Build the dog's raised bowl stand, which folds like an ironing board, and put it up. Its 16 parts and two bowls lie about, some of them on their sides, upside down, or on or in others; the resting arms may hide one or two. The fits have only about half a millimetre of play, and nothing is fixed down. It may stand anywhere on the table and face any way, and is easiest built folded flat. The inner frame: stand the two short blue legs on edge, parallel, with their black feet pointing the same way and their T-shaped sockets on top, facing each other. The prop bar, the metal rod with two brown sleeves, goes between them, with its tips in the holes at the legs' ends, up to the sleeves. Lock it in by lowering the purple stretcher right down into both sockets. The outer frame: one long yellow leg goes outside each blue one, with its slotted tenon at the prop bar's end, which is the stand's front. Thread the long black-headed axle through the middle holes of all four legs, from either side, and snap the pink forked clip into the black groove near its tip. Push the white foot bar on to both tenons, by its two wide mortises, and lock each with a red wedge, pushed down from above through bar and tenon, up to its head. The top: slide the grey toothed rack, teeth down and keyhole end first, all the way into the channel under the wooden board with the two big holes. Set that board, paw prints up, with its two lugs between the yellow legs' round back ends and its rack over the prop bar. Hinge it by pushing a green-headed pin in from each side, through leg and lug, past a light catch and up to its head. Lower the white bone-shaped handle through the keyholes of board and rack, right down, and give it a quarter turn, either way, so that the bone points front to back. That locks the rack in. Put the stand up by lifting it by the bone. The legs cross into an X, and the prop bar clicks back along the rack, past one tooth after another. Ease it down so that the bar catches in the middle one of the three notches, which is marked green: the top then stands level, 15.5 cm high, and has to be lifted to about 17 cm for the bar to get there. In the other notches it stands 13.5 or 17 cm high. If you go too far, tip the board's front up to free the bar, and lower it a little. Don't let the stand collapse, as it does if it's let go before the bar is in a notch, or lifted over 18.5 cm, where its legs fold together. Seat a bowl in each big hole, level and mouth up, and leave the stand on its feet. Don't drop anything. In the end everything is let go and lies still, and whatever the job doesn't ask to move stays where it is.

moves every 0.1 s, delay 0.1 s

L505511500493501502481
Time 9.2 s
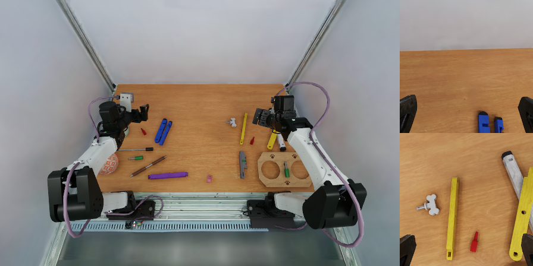C559 R575669366505575566597513478093 L431664384524535590597489478093

L511522500485501505481
L515531501479501507469
L516531503477502509480
L514529503476501510469
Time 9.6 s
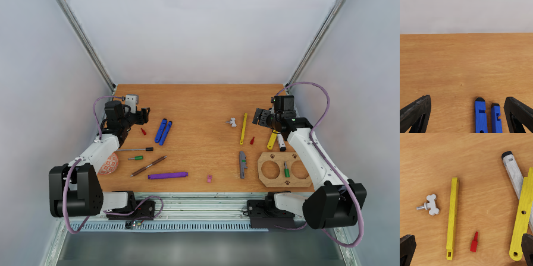C559 R575669366505575566597513478093 L435673383525551583597489478056

L511531501475501511481
L512532500475501511488
L512534498475501511500
L512534496474501511500
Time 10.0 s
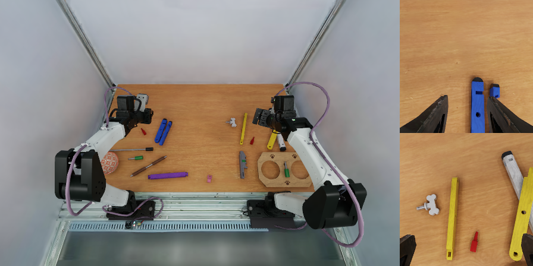C559 R575669366505575566597513478093 L440683384520571567597492479037

L511533496474502511500
L506521496482501508500
L505519496483501507500
L505517494485501507500
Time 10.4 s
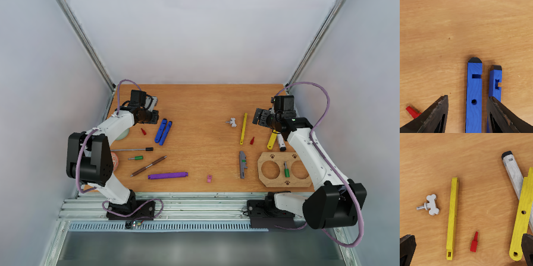C559 R575669366505575566597513478093 L443693383515586549598495479037

L508515499485501506500
L507511499489501505500
L505509497490500504500
L503506498491500504500
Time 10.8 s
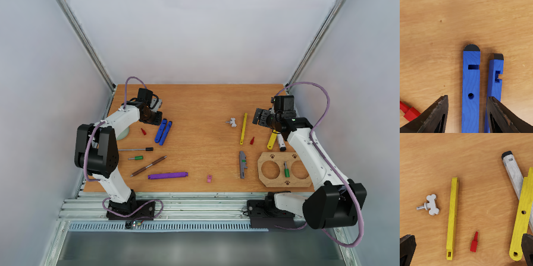C559 R575669366505575566597513478093 L446698382512592538597497477037

L504504500492500503500
L505506501492500503500
L504507499492499503500
L504506499492499503500
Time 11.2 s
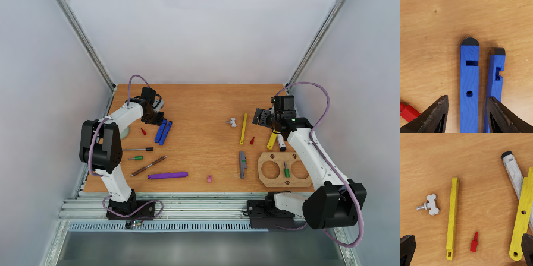C559 R575669366505575566597513478093 L447701382509595531597498477037

L504505499493499503500
L503502499495499502500
L502499499497499501500
L501497500
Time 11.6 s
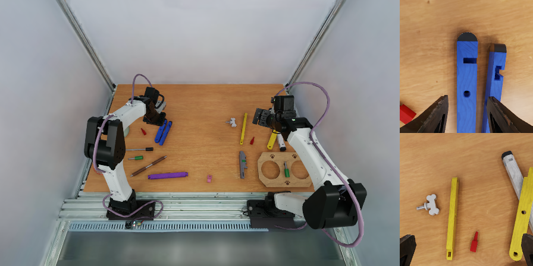C559 R575669366505575566597513478093 L448703382507596526597499477037

L501496502
L501496502
L501496502
L501496502
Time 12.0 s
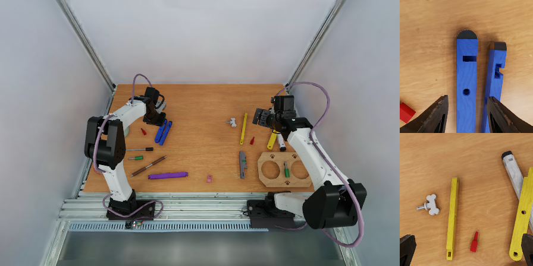C559 R575669366505575566597513478093 L448702382507596526597499477037

hold
hold
hold
hold
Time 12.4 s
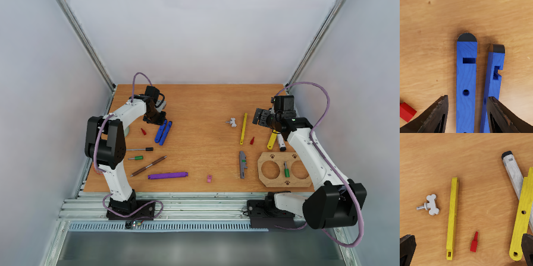C559 R575669366505575566597513478093 L448702382507596526597499478037

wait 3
L499509503
L499518505500501501500
L499525506
L499527506
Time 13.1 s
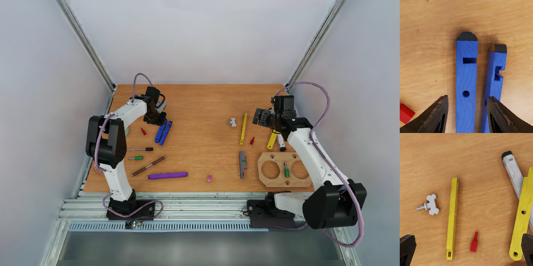C559 R575669366505575566597513478093 L448704383507597525597499478037

L499521505
L499517503
L498517501500501500500
L498515499
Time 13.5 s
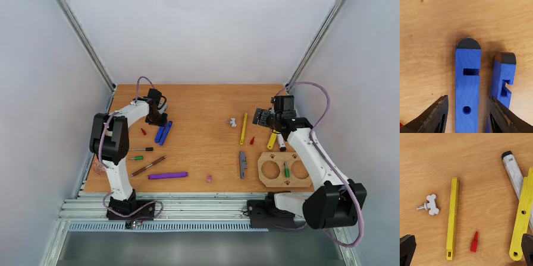C559 R575669366505575566597513478093 L448709385506596525597499478037

L498513497
L498510496
L497507496
L497510496
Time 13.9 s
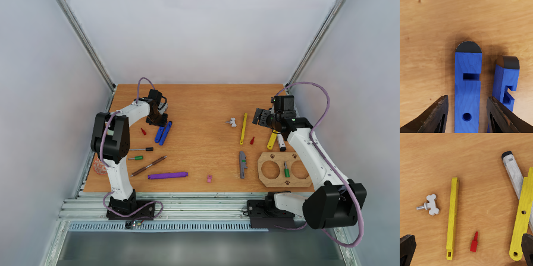C559 R575669366505575566597513478093 L448710385506597525597499478037

L497513497
L499514498
L500514500
L500515500
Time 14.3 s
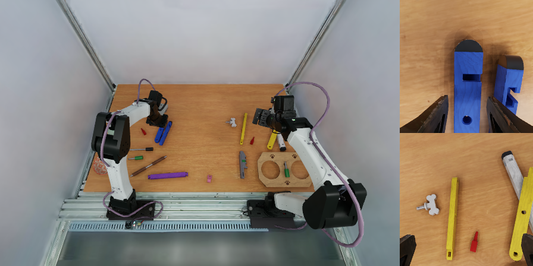C559 R575669366505575566597513478093 L448713385506597525597499478037

L499514500
L499511499
L498508498
L498506497
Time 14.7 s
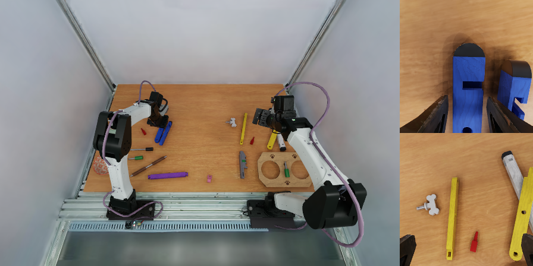C559 R575669366505575566597513478093 L448715386506597525597499478037

L499506497
L499505497
L499505497
L499504497
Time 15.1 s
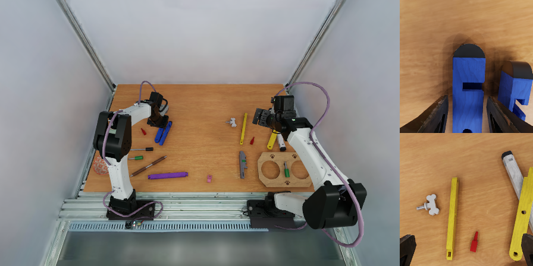C559 R575669366505575566597513478093 L448715386506597525597499478037

L499503498
hold
hold
hold
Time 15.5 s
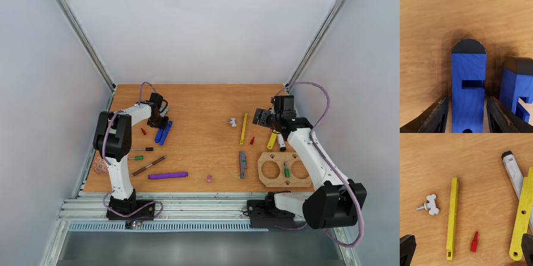C559 R575669366505575566597513478093 L448716385506597525597500477037

hold
L499500500500500500464
L499500499500500500464
L500500500500500500476
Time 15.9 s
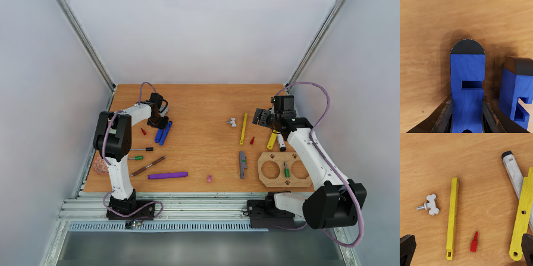C559 R575669366505575566597513478093 L448716385506597525597500476025

L499500500500500500475
L499500500500500500475
R490502499504495496484 L499489499
R480504498508489491484 L499477499
R473503498512485487474 L508467493499504499490
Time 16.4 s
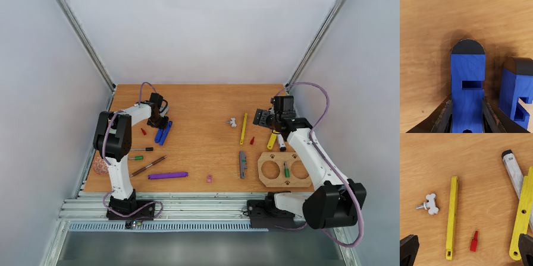C559 R574672364504576565597511480078 L448716385506597525597500476025

R470493502517482485484 L516456487498507498490
R481482508518488488489 L516457489500507498490
R482481510519488488483 L525453487501513495490
R480484509519487487483 L533453485501519492490
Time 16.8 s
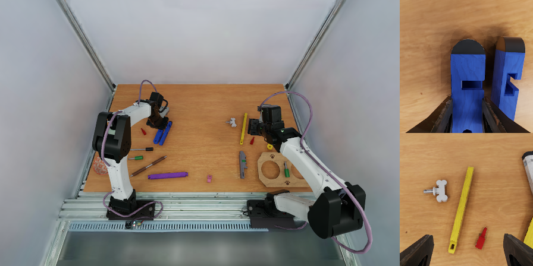C559 R566675362501572570600502496059 L449713381506598519596500472025

R474488506520484485490 L539454480500524490490
R471487505521483484500 L542454477499527489490
R471484507522483484500 L544454474499529488490
R471482508523483485500 L544454473499529488490
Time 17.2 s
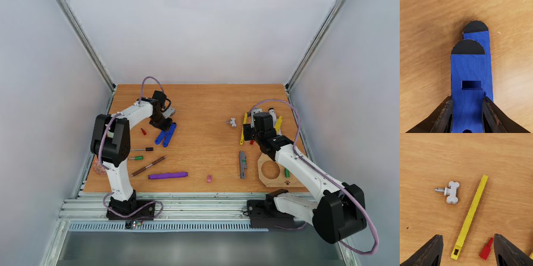C559 R556679361496563578598487515046 L459706374516598512587492451026

R471481508523483485500 L544455471499529488490
R470481507523483485500 L543455470498529488490
R469481507523483485500 L543455469498529487490
R469482507523483486500 L542455469497529487490
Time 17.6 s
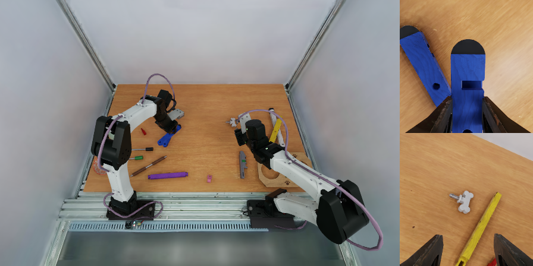C559 R548679361490554583592472529046 L468701367525597503572484433026

R469486507522483486500 L531461476498521489490
R468488506522482485500 L521467483499513491490
R467487505522482485500 L512475489500507493490
R465485504522482486500 L509477493501504495490
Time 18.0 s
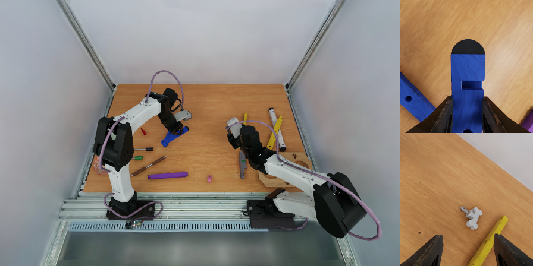C559 R538682361480544588578452542046 L476696362531595495557477421026

R465484503522481487500 L508477495501503495490
R464484503522481487500 L508477496501502495490
R464485501522480487500 L507478498502501495490
R461485500522480487500 L505482499502500496490
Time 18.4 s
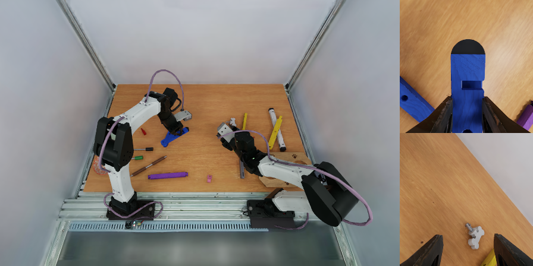C559 R529683361470536588561436547046 L477693361533594494555476420026

R461485499521479488500 L503489499
R461485498521479488500 L502498499
R461486498521479488500 L501504500
R461486497521478488500 L501505500
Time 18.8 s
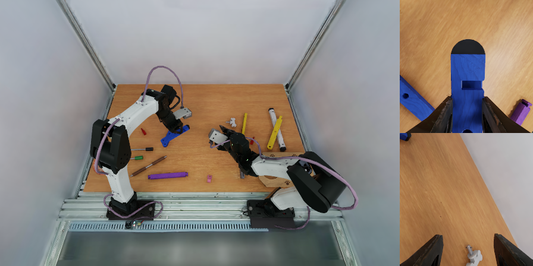C559 R520685360459531586541422548046 L478689361535593495554475420026

R460486497521478488500 L500505500
R459483497522478489500 L500505500
R457481498522478489500 L500505501
R455478499523477490500 L500505501
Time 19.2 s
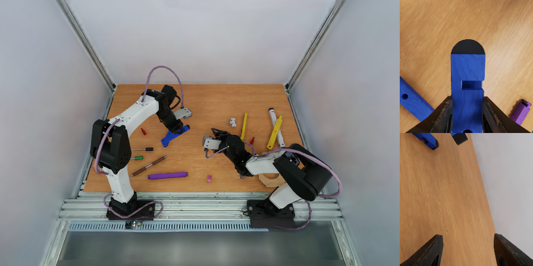C559 R513690358449530580521414546046 L478689360535593495554475419026

R456475500522478491500 L499504501
R460475500521480493500 L499504501
R465477499518483494500 L499504501
R473478500515487498500 L500504501
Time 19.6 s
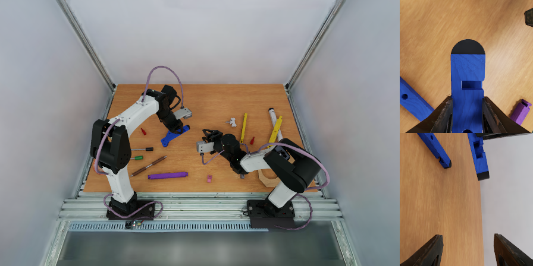C559 R503690358437528572500407536046 L478689360535593495554475419026

R476479500513489499500 L500504501
R478479501512490500500 L500504501
R477479502512491500500 L499504500
R477479502511491500500 L499503500
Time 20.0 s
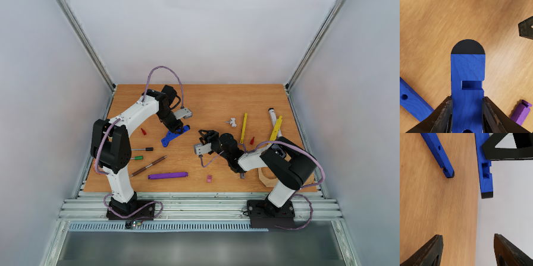C559 R499691357433528569492405531046 L478690361535593495554475420026

R477480501511491500500
R478481501511491500500
R481482501509492500500
R484483501508494501500
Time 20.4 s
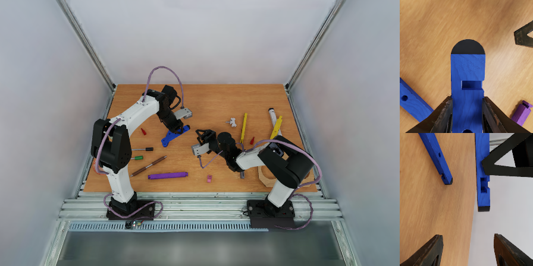C559 R497690357430527566487404526046 L478690361535593495554475420026

R486481501507495502500
R487483501506496503500
R488483502505497503500
R488483502505497504500
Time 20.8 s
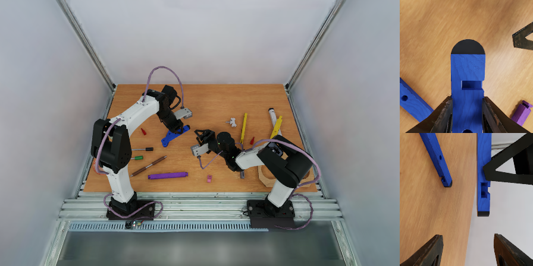C559 R495690357429527565485404523046 L478690361535593495554475420026

R490485502504497503500
R494490501503498502500
R498494501
R499497500
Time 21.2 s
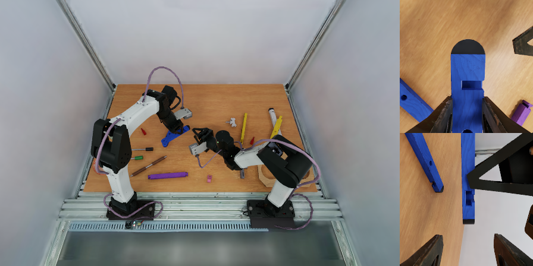C559 R493687357427523564487403520046 L478690361535593495554475420026

R500497501
R500498501
hold
hold
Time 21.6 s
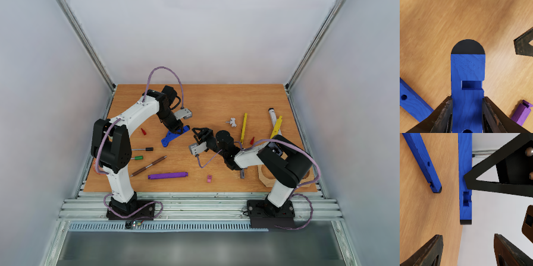C559 R493686357426522564487403519046 L478690361535594495554475420026

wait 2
R492503506
R485506511500499500500
R484507512
R486508510
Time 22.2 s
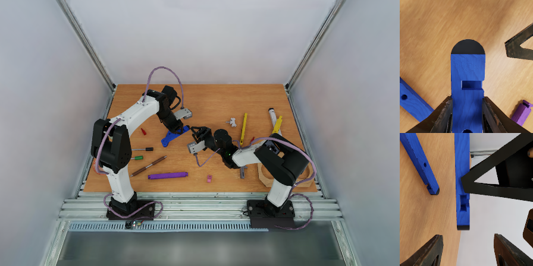C559 R489687361426522564487403519046 L478690361535594495554475420026

R489505507
R489503506
R491503505
R493503504
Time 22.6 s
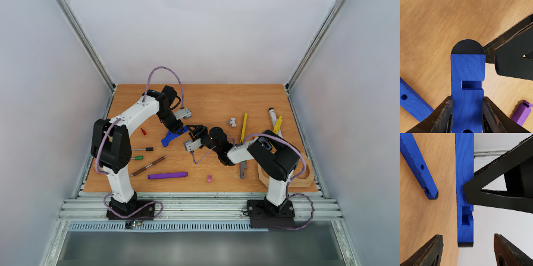C559 R486688363426522563487403519046 L478690361535594495554475420026

R494504504
R493504504
R493505505
R494505504
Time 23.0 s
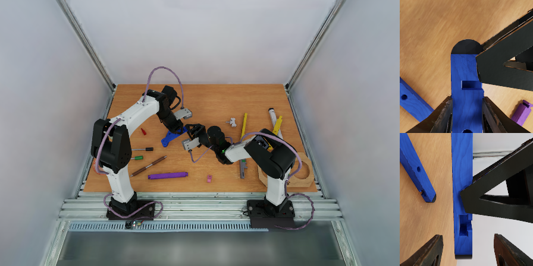C559 R484689364425521563488402518046 L478690361535594495554475420026

R497505503
R499504501
R500504500
R501504499
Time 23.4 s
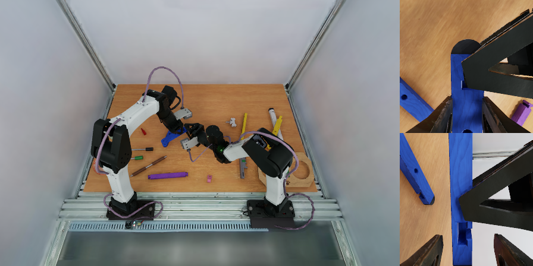C559 R482689365425521563488402518046 L478690361535594495554475420026

R501504499
R501504499
R501504500
R501504500
R501504500
R501504500
R501504500
R501504500
R501503500
R501502500
hold
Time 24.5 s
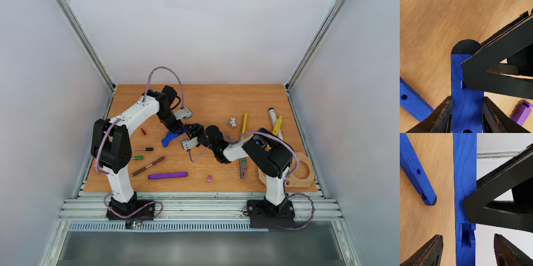C559 R482690365425522563487403519046 L478690361535594495554475420026

hold
hold
R500500500500500500460
R500500500500500500460
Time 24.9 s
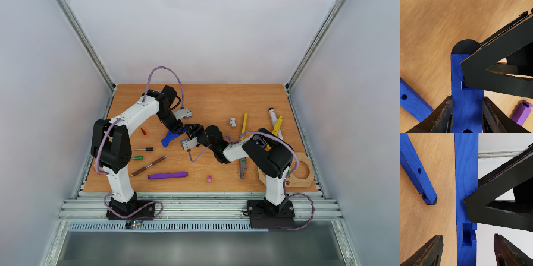C559 R482690365426522563487403519030 L478690361535594495554475420026

R500500500500500500471
R500499500500500500488
R500499500500500500487
R500499500500500500487
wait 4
L500499500500500500531
L500499500500500500531
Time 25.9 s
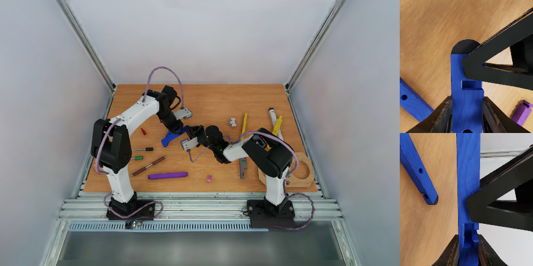C559 R483690365426523563487403519014 L478690361535594495554475420027

L500499500500501500529
R500497500
R500496500
R500496500
